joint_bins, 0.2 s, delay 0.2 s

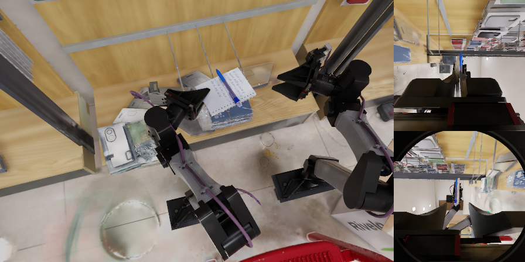R joints -21 62 29 28 -74 83, 266 -106 414, 59 81 -2, 3 -5 -100, 60. L joints 20 62 26 34 64 -89, 287 117 409, 72 -70 -1, 2 1 100, 9. Camera -81 225 1076, 35 -8 -93, -23 -97 0

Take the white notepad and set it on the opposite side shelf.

128 126 130 121 128 124 174 120 130 128 130 126 128 0
